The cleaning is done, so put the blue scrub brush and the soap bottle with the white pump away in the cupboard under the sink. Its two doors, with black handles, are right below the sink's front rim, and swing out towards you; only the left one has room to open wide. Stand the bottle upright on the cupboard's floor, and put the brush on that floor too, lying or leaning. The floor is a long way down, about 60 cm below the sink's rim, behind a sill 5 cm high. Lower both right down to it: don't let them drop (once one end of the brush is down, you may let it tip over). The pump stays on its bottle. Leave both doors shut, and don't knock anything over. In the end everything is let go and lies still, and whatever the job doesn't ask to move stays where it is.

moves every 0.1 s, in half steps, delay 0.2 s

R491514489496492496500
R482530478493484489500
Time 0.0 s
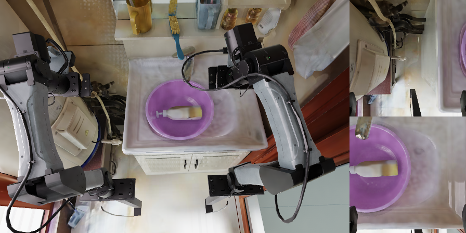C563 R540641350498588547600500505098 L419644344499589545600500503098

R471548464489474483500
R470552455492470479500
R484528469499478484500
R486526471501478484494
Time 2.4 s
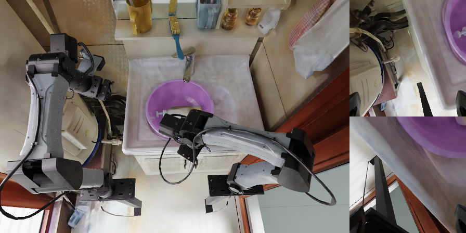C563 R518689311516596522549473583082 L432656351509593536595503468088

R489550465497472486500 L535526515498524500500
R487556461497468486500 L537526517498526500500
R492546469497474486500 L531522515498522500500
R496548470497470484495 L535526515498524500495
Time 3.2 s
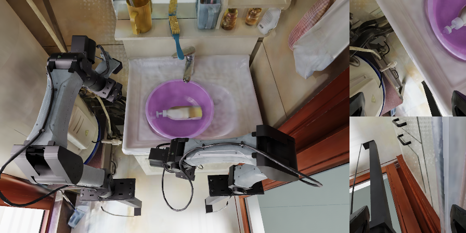C563 R514707298523594524513472595075 L442664355515594530585503448081

R497568490500452480500 L549538516496534502500
R498566500502450480500 L547540514496532500495
R498566506502448480500 L549540514498532500495
R499566512502446478495 L549540512498534500495
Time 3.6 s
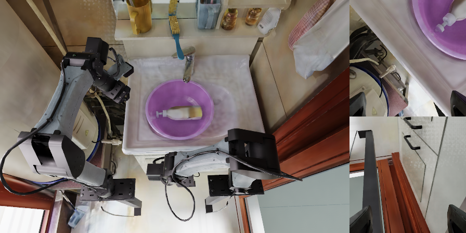C563 R513720294525593527488475596071 L448670358517595525576503435077

R501566516502446478495 L549540512496534500500
R501564518502446478494 L549542512496534500500
R502564520504444478500 L551542512496534500500
R504564524504444478495 L551542510498534500495
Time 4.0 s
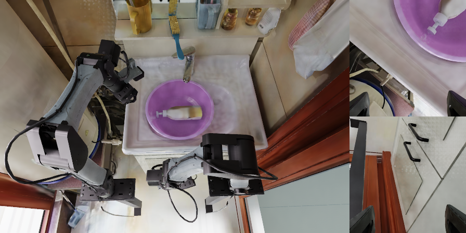C563 R512730295525592531466478592065 L454676360519596521566503425073

R506564527502442478500 L552542508498534500495
R508562529502442478500 L552544508498534500495
R510562529502442478500 L552546508496534500500
R516562529502444476494 L550546506496534500500
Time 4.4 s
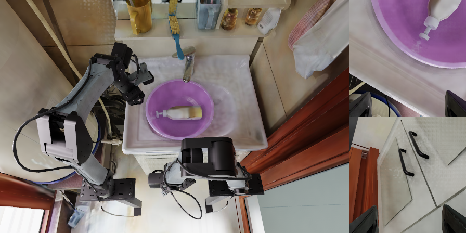C563 R511743298521590537438483577060 L462683362521596516552503414068

R518564532502446476494 L550546506498534500500
R520562530502444478495 L548544506498534500495
R520562528502444478500 L548546504498534500495
R524558526502444476500 L544550504498532500495
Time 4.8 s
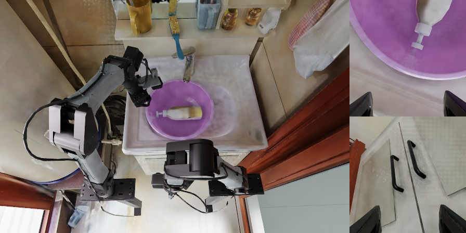C563 R511754301517590541421487560055 L468690363521597512539503408066

R524558526502446478500 L540548505498532498500
R520536522501460482500 L528534500498524498500
R524530520502462480494 L524534498496524498500
R516530519503464484494 L524532500498524498500
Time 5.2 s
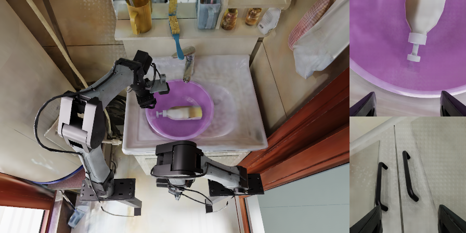C563 R512765304510589544407493535053 L473698364521598507524502403061

R514532519503466486500 L526534500498522498500
R521522516503474486500 L522526500498518498500
R519516516503478488500 L518520497498514498494
R515514517505480490500 L516518499498514498494
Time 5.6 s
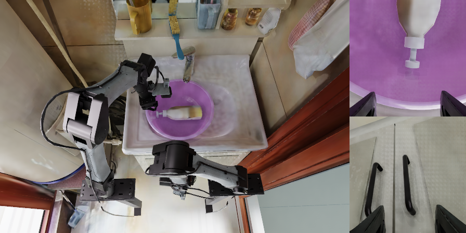C563 R512770306506589544402496520048 L475702364521598505515501401061

R517516517505482490500 L516518499498512496500
R519516516505484488500 L516518499498512496500
R519514516505484488500 L516518499498512496500
R513514515505484490500 L516518499498512498500
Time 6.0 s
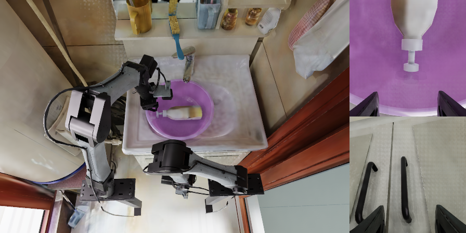C563 R513773307503589545401498511048 L476704364520598503511501401055

R511510515504486494500 L514518497498510498500
R511506513504492494500 L514512499498508496500
R513502509502496494500 L512508499498506496500
R513500507502498494500 L510508499498504496500
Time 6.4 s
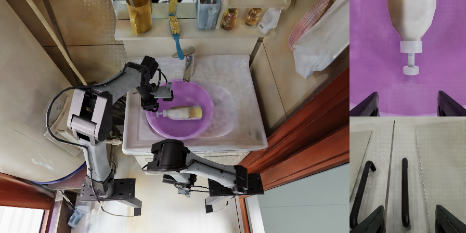C563 R513774309501589546400499504048 L476706364520598503508501400055

R513500507 L512508499
R514500505 L510506499
R512500505 L510506497
R510500503 L508504497
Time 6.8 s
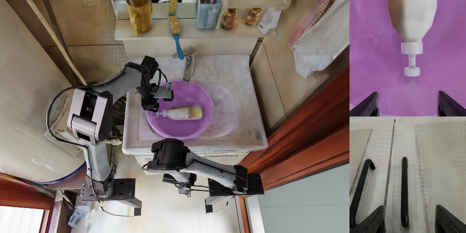C563 R513775309502589546400501502048 L477706364521598502507501400055

R506500502 L504502498
R504500502
hold
hold
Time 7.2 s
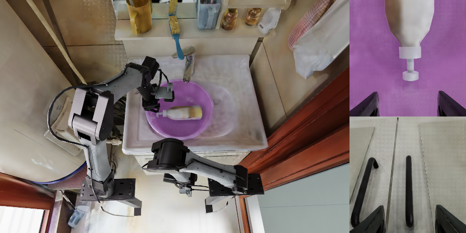C563 R514775310503588547400502503048 L478707364522598502506500400055

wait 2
L502512500500500500494
L506524500500500500494
L510538499
L514546497
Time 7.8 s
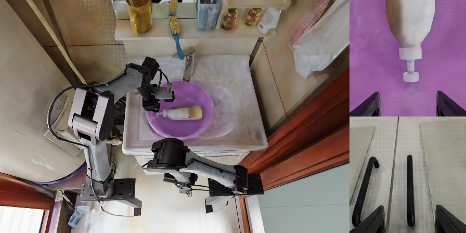C563 R514775310503588547400502503048 L478708365522597502506501400051

L516552495
L516554495496498500500
R499516508500500500492 L514550495494496500500
R501528514500500500492 L512542497494496500500
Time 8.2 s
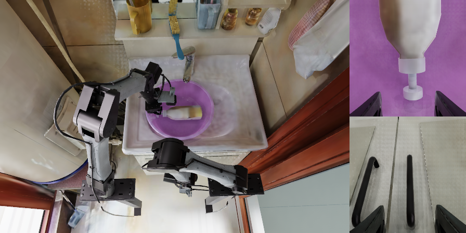C563 R514775310503588547400502503048 L481717365523597502504501400050

R499530516500500500495 L510528497
R489526515 L508518499
R481524514 L508514499
R483522515 L508514499
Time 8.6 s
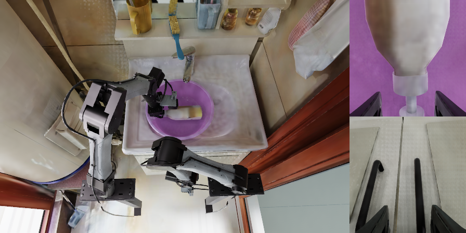C563 R517779312504588547400503504040 L482723364523597500504499400050

R485520513 L506514496
R483514509 L504510496
R483514509 L504510498
R481516509 L506510498
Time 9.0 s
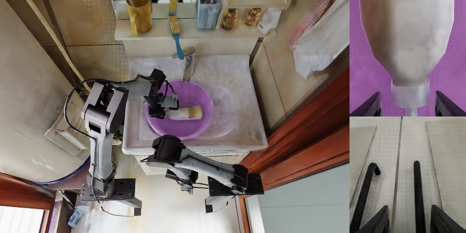C563 R517782313504588547400503504040 L483725364523597500504499400050

R483518511 L506512498
R483514507 L504510496
R484508505 L502506498
R482506503
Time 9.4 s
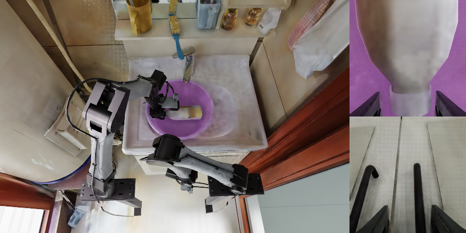C563 R517784315505588547400503503040 L484727365523597500504499400050

R482504503
R482504503
R484504503
R486504501
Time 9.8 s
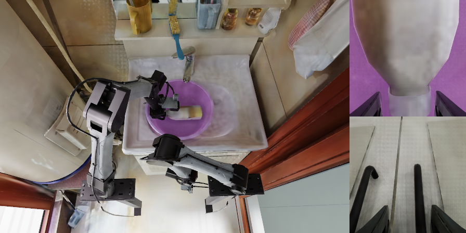C563 R516784315504588547400503503040 L484727364523597500505499400050

R492502499
R496502498
hold
hold
